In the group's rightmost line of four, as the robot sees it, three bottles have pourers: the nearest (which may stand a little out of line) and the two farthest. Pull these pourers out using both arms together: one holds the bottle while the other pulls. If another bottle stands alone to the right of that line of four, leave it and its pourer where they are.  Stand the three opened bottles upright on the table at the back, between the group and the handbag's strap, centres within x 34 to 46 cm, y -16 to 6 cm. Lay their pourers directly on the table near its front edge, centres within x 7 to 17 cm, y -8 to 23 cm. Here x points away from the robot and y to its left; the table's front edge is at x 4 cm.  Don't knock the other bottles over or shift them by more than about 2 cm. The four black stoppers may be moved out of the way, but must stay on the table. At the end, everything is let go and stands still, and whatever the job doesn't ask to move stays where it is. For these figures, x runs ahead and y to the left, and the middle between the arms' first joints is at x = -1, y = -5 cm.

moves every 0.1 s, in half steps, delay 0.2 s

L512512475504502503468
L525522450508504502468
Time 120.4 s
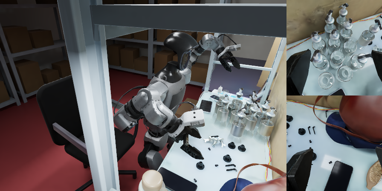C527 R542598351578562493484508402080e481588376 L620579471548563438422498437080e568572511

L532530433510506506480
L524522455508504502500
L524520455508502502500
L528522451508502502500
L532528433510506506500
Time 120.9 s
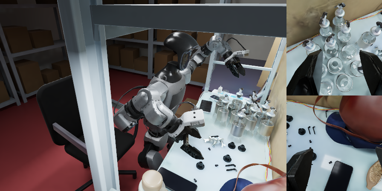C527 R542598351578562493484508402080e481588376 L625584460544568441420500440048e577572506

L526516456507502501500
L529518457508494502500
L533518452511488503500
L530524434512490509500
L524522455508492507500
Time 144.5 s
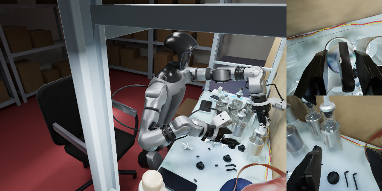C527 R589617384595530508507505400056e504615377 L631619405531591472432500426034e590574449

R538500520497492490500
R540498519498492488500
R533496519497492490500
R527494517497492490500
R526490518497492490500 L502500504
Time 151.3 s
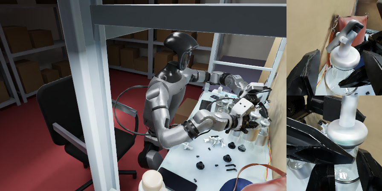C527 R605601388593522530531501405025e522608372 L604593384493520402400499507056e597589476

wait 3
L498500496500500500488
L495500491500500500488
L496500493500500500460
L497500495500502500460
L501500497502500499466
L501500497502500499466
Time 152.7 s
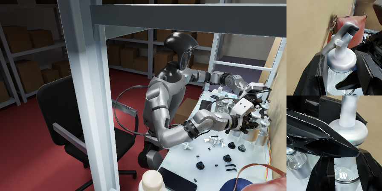C527 R605601387593521529530501405025e522608372 L603592383492521403400499508035e597589476

R498506501 L500436500
R498510501 L502418499494500501490
R497516499 L501426497489500501490
R496524497500500509490 L501436497484500500490
R496530497500500512490 L500444496481500499490
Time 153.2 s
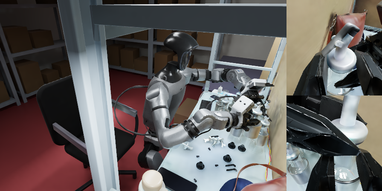C527 R605597388594516530531499405025e523608372 L604589384492529405400497508035e597584474

R496530497500500512490 L498444496482500496490
R496532497500500512490 L500444496482500496490
R496532497500500512490 L498444496482500496490
R496534497500500512490 L498450496483500498490
R495538498499500514490 L498458496485500497490
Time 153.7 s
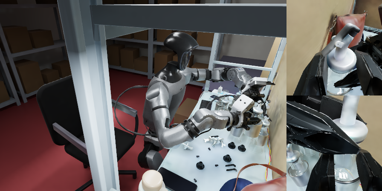C527 R605596388594514530531499405025e523608372 L604587384492528404400497508035e597583474

R495544498500500516490 L498464496487500498490
R495546498501500518490 L499474498492502498490
R499512498 L499546503517502502490
R504482495502502492490 L507594501532498508490
R503490496 L505570502523498505490
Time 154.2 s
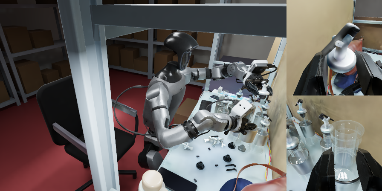C527 R604603388592523531532501405025e522608372 L603572383492510401400502509035e597581474

R501496497 L503544501517498502490
L500526500510500501490
L500512500
hold
hold
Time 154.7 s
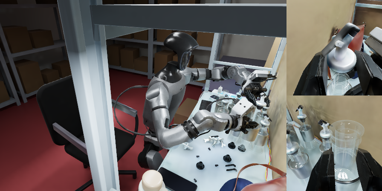C527 R605601388593521531531501405025e522608372 L604580383493520402400499507035e597582474

hold
hold
L488506527507504496490
L475512555515508494490
L462516573521512493490
L464508551514512497490
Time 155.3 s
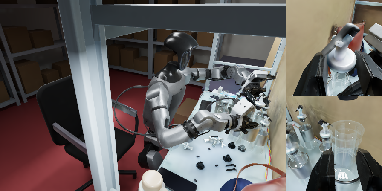C527 R605601388593521531531501405025e522608372 L603582387492525403400501508035e596582477

L465516549516512496490
L463524554517514493490
L463532566520514491490
L469524544515512494490
R509508488498512501490 L472534540516510496490
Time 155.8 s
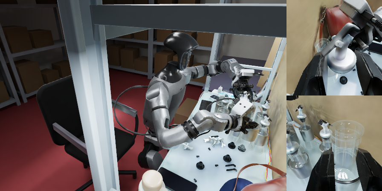C527 R605602388593521531531501405025e522608373 L596587401485539409402504518035e593579487

R517518477498522501490 L474546544519510494490
R522526470498528501490 L471558552522512490490
R516524475498520501490 L477544537517510493490
R517520477498520501490 L478548535515508494490
R520520473497524499490 L477556537518508495490
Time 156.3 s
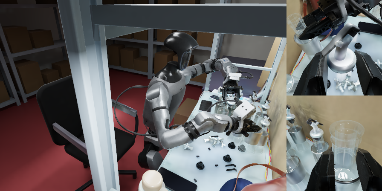C527 R607605384596522519519502402025e524611375 L589596410480552417404506527035e590578494

R523526471498528501490 L475566546521510493490
R517520477496522500490 L479548532515510494490
R515524478496520500490 L481548536515510494490
R515530478496520500490 L479554541517510493490
R517536477498524501490 L477566549521510493490
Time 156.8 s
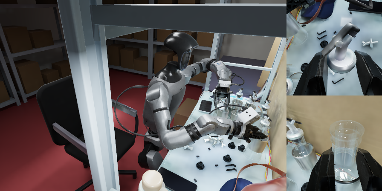C527 R611609379598522502502502400025e526614378 L584607418476562425407507535035e586578499

R512526484496518500490 L481548536516508496490
R508530493496508500490 L483548539518508495490
R504538500 L482554546519508494490
R502548504 L478566555523510492490
R503532510 L484548541516508496490
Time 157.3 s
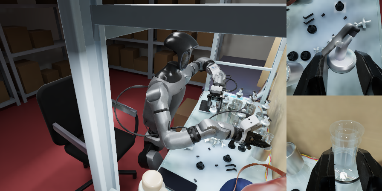C527 R612618375597523489488502401025e526617381 L579619427476573437410507542035e583577503

R503514510496496497490 L483548544516510496490
R503504510496496497490 L483554552518510495490
R503508510 L480562563524512494490
R503506510 L484544545516510496490
R502502512497496499525 L482546546517508498490
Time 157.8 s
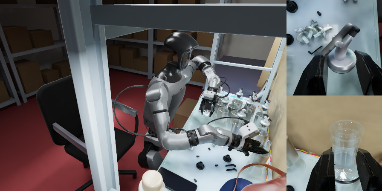C527 R612623374597523489488502401025e525619382 L576630438476583449413506550035e579576506

R501502511498496501525 L482554555520508496490
R500504512498496501521 L478562564524510494490
R500510512497496504500 L483546548516508496490
R500510512497496504500 L475550538511506499490
R499510510497496504500 L465562533507504501490
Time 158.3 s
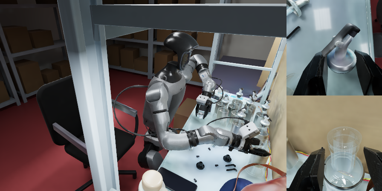C527 R613622374597520489489502401049e524619383 L573641448477590462418503557035e577576507

R499508507 L459568534508504502490
R469498510499488503500 L470552521505502502490
R440490512501478502500 L483540514
R452486512502480499500 L490524510
R472484536503478496506 L491514512505498504514
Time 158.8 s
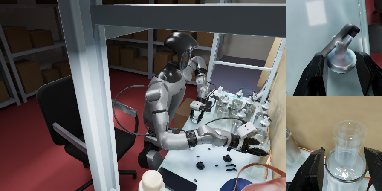C527 R608623376597523495495499400049e522619382 L569651452478591465419503559035e578579507

R481488553504476498506 L489508513505498504510
R487492568502472499500 L488506511503500505508
R497498579501470502500 L485506510504500507500
R515502569501472502500 L494478515504500507500
R529494557502474499500 L507452517503498505500
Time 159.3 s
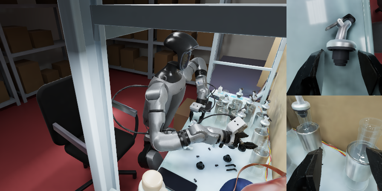C527 R604621386597522513514500401055e517618380 L569653452478591465419503559044e578579507

R533496539500480500500 L513438511
R521502518500488500500 L501458502
R521500514500490500500 L504468495
R525498512500492500500 L511472494
R526496511499492498500 L519472494
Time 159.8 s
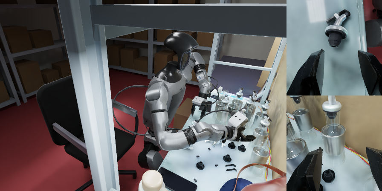C527 R610621396593522529529502404055e523617380 L571644455477591466419501559044e573573509

R522498506499494498500 L516476496
R519496506499494498500 L514480497
R516494505 L512484498
R515494503500496500500 L511486499
R515492503499496498500 L512486498
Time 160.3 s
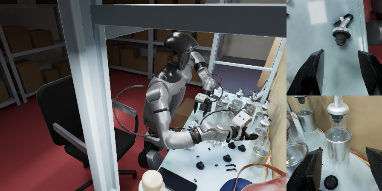C527 R614621399592522534534501406055e527616381 L574639454476591466419501559044e572572509

R516492505499496498500 L512484498
R514494504 L511488499
R509494500 L506494499
R505492497 L504498500
R505490497 L504498500
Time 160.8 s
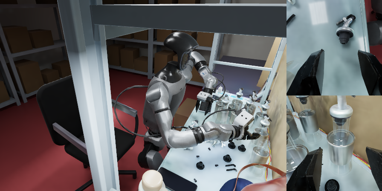C527 R616622400591522536537501407055e529616381 L576636453476591466420501559044e572572509

R505490497 L503498501
R505490497
R504494498
R502496499
R502496499
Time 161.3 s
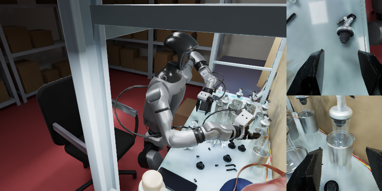C527 R616621400591522536537501407055e530615381 L576636453476591466419501559044e572572509

hold
hold
hold
hold
R526504513
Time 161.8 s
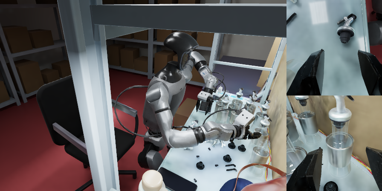C527 R617620399591521536537500407055e531615382 L576636453476591466419501558044e572572509

R552508529
R545510524
R538518511499500503490
R539518513499500503490
R537514518498498501495 L499470494492496502512
R524514510 L500440487483492507512
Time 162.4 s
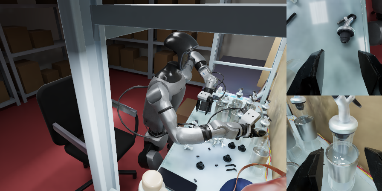C527 R627621404591521536537502407046e538614386 L576636453476591466419501558044e570571510

R516512505 L498420480477488508507
R508506507 L494446485484492509500
R503502505498500501460 L501448481482492510500
R500502504498498501460 L512440475477490512500
R498500505500498500468 L520432473473486510500
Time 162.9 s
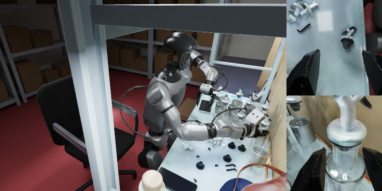C527 R630623405591521536536502407032e542612389 L576624451475585454415503553055e564568511

R498500505500498500475 L528434469474486512500
R498500505499498498475 L537438464474486512500
R500502504497498499475 L542444464476486511500
R500500504 L550450462476484511500
L557454458475484509500
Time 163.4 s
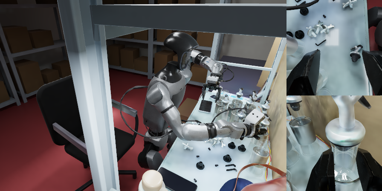C527 R630623406591521536537501407025e542612389 L583610443475573437410506543055e566569511

L564454454475484509500
R497490499 L568454454474484507500
R495476498500502500490 L568456454475484509500
R492466498 L571456455475484509500
R495466496 L549468469482488505500
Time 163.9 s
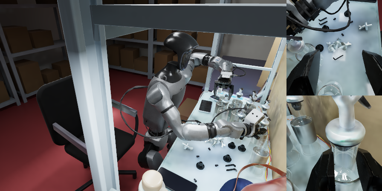C527 R630623406590523537538500407025e542612388 L595601434476559423406505533055e576574507

R493462492503504496490 L550466471481488503500
R492456489503504496490 L555460463480486504500
R487448484503506496490 L566454453474486507500
R493460490 L548464471481488503500
R485452485504502495490 L544466464480488504500
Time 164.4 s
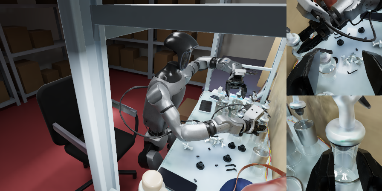C527 R627617405591524534535500406025e541611385 L607595425480546413403503524055e584578502

R478444476503504496490 L543464449475488504500
R473436471502506495490 L549462439473486505500
R472438474503504496490 L537470434473484505500
R471438472504504495490 L525478425471484505500
R472440470503506496490 L516482421471486505500
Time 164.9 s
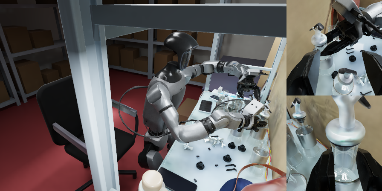C527 R622608401592524532533500406025e538609381 L617592415487533406401500514055e590582494

R482452480502504495490 L510482447479492503500e512508473
R493470490 L504478457487496500500
R499482494 L499484460495498498500
R501484493 L494486455
R502484492 L496486463
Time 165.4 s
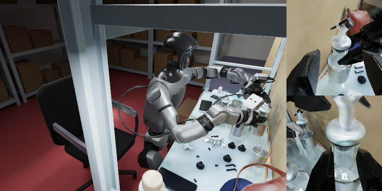C527 R619603398592524531532501405025e537607378 L619592403492521403400497508055e594585488

R502484492 L496488468
R502488495 L497488474
R502492495 L497486477
R501496497 L497484481
L497484481497502495500
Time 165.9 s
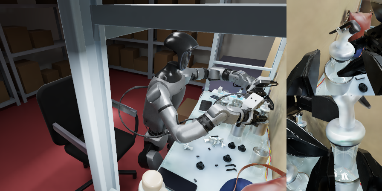C527 R619601397593522531531500405025e537607378 L619592397492521403400496507055e595586483

L496486480497502495500
L496486480
L497484486495500496500
L497482490495500496500
L495482491495502496500
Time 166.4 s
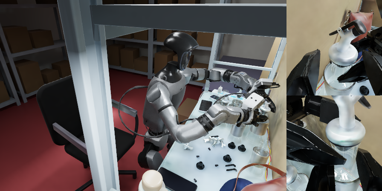C527 R619601397593522530531500405025e537607378 L619593394492521403400497507055e596586481

L494482494
L494482494495502496500
L494482494
L495484496
L495486496
